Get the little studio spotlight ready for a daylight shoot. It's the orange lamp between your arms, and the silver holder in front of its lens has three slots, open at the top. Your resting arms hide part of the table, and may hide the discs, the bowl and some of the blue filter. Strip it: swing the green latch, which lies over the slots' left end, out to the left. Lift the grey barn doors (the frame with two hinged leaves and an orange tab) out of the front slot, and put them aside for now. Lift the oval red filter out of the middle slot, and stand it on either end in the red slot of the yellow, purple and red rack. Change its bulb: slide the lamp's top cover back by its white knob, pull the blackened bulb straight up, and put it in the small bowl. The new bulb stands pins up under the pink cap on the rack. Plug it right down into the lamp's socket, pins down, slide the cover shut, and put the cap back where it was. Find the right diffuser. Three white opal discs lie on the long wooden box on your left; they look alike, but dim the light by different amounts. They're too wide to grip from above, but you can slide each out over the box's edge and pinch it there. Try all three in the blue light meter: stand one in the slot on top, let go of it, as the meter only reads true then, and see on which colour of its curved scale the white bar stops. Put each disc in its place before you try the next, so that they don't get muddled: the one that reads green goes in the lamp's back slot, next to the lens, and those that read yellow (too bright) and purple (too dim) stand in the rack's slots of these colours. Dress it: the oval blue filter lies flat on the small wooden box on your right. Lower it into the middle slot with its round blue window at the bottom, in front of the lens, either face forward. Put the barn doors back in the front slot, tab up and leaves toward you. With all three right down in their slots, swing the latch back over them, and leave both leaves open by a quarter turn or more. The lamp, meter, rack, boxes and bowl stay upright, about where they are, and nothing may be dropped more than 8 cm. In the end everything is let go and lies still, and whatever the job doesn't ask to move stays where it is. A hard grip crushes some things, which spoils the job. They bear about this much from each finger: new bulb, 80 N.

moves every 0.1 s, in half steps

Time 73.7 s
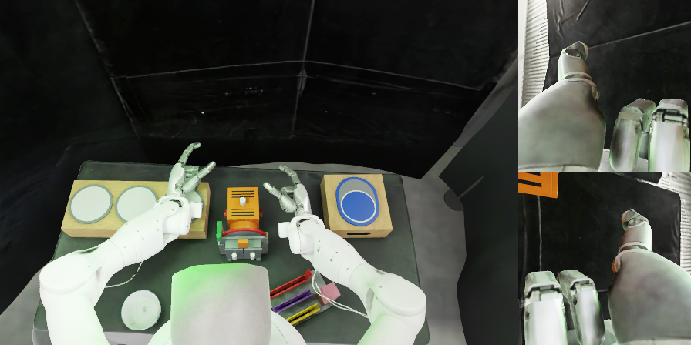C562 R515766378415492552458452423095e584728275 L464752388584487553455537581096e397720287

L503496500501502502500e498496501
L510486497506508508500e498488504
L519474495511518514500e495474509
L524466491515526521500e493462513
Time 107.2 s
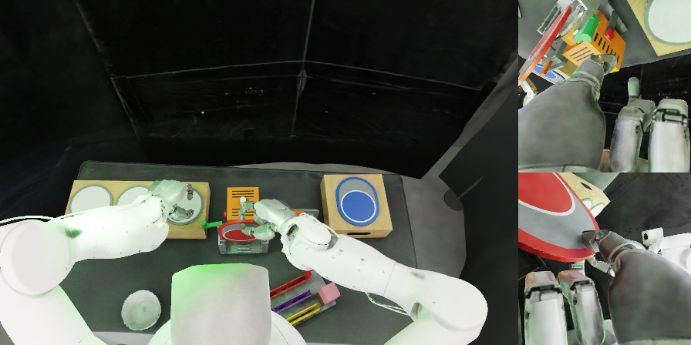C562 R493745335428570498501499400004e600700270 L454747349521597511484492598029e412642280

R500480482
R500478482
R502480483
R502490490
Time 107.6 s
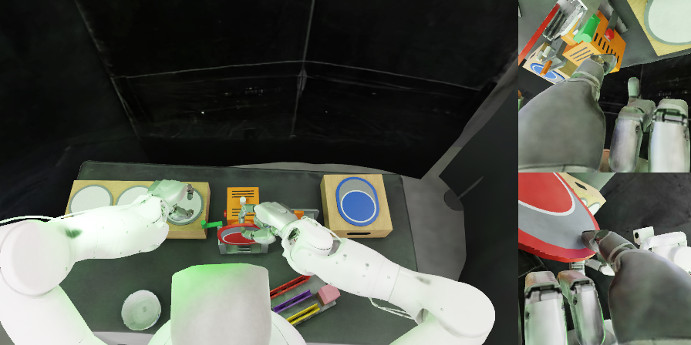C562 R493740330428570498501499400004e602699268 L454747349521597511484492598029e412642280

R500496497
R500500500
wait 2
R503502497499498498499e502496499
R508508488499494498499e505486493
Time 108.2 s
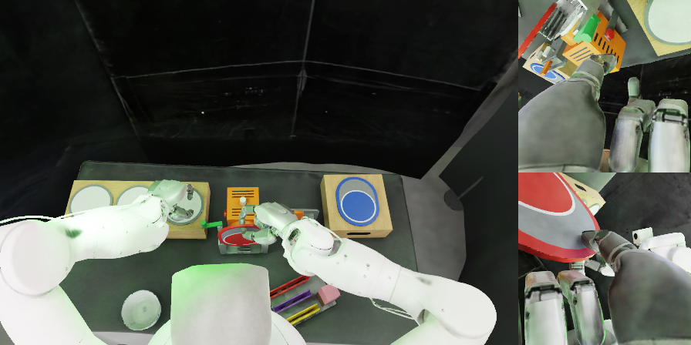C562 R494741330429570497502498400004e602698267 L454747349521597511484492598029e412642280

R518516478497490500499e510476487
R529520472495488504499e514470479
R536518468494488505499e516466472
R539514466493490508499e516468469
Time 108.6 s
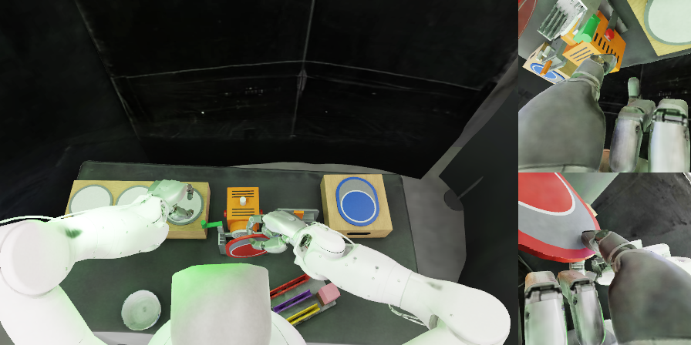C562 R500745323428568488511494401004e605692262 L454747349521597511484492598029e412642280

R538508467493490511499e515472467
R534504472493492511499e512478470
R528500477496496508499e510484474
R517498486498498507499e506490482
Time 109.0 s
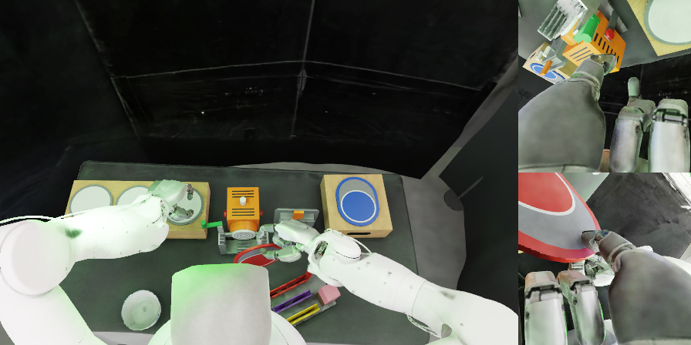C562 R506746317424562481517491402004e607687257 L454747349521597511484492598029e412642280

R506498495e502496493
hold
hold
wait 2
R504502499502500499499e500498497
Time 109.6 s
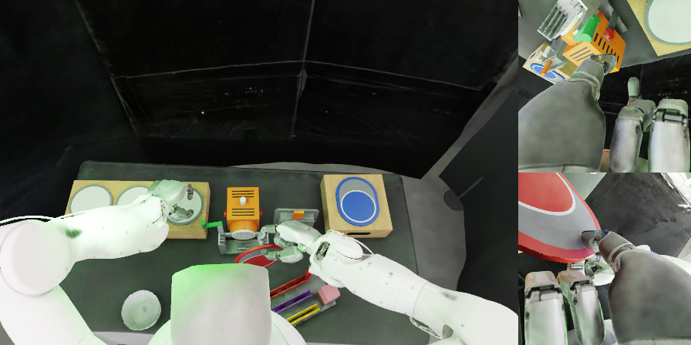C562 R507746317423562481517491402004e607687256 L454747349521597511484492598029e412642280

R518506493505496496499e504492489
R536510484508488494499e507488477
R549514475509484492499e510488468
R556518467508484494499e511488463
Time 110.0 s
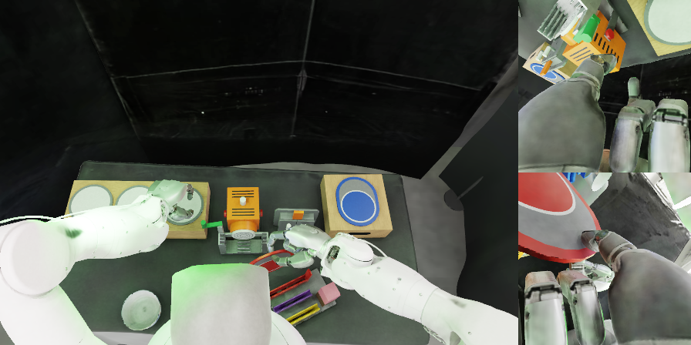C562 R515748312428566478526495403004e609685251 L454747349521597511484492598029e412642280

R557518462506482495499e511492460
R551516458506482498499e510496461
R541514459504484499499e508500465
R530512468502486499499e505504475
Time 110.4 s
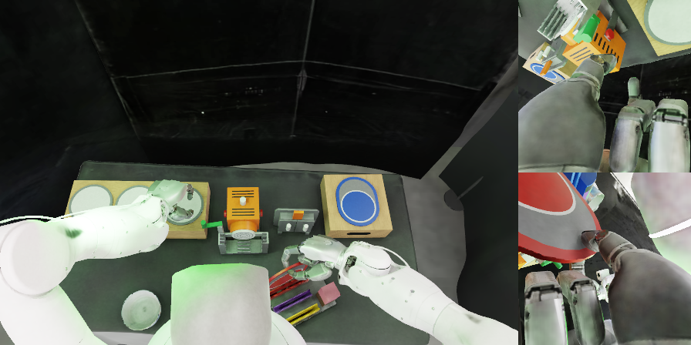C562 R525752304433568471538498407004e611684243 L454747349521597511484492598029e412642280

R518508481500492500499e503504485
R507504492e501500494
hold
hold
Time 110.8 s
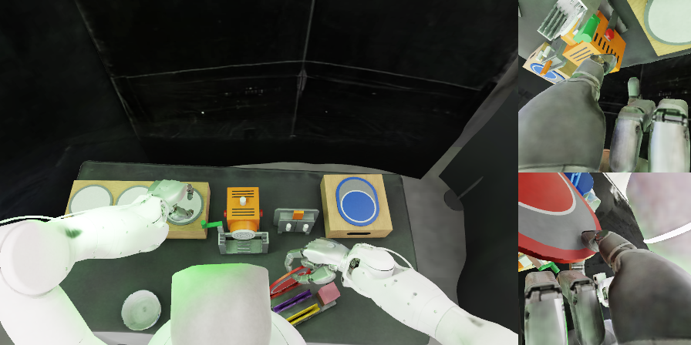C562 R526753302433568470540498408004e611684242 L454747349521597511484492598029e412642280

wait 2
R502508499502504499499
R502516499503506500499
R500518500503508503499
R500514500501506502499e504524486
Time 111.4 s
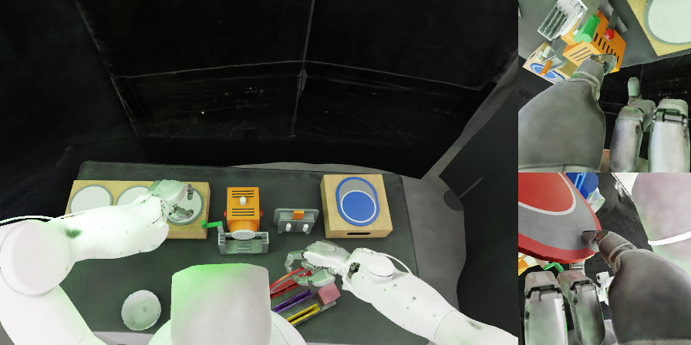C562 R526755302431568474536500407004e611686241 L454747349521597511484492598029e412642280

R500514500e502518493
R500514500
R500514500
R500512500
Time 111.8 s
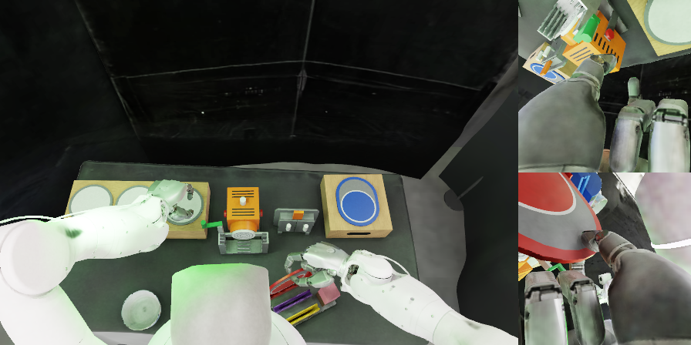C562 R526758302431568474535500406004e611688241 L454747349521597511484492598029e412642280

R500510500
R500510500
R499508498
R500510497
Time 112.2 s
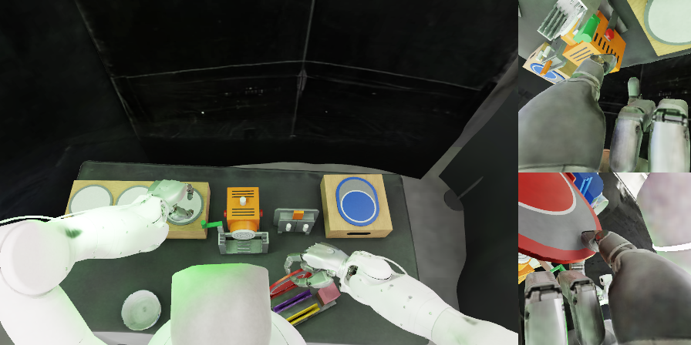C562 R526760302431568474535500406004e611687243 L454747349521597511484492598029e412642280

R502510499
R500508500
R500504500e502508496
R500506500e502510496
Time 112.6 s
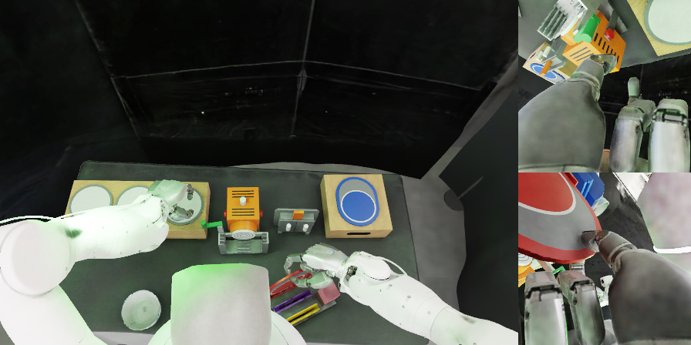C562 R526761302431568474535500406003e611688244 L454747349521597511484492598029e412642280

R500508500
R502508499
R502508499
R500508500
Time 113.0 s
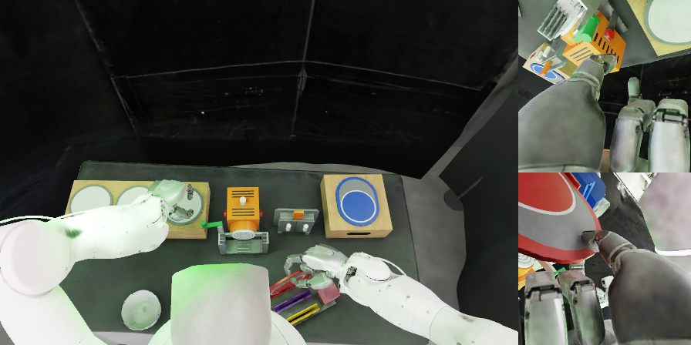C562 R526763302431568474535500406003e611688245 L454747349521597511484492598029e412642280

R500508500
R500508500
R500504500
hold
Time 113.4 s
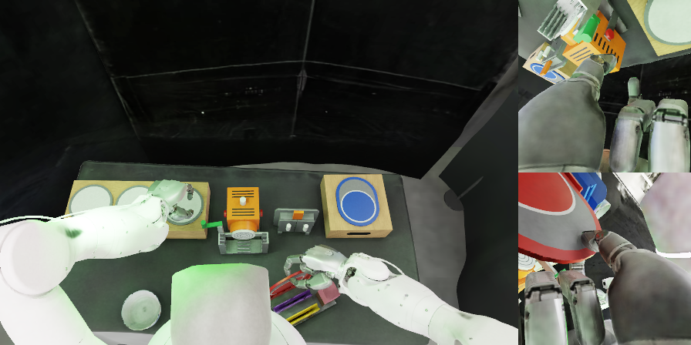C562 R526764302431568474535500406003e610688246 L454747349521597511484492598029e412642280

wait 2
R500500500500500500515
R500500500500500500515
R500500500500500500509
hold
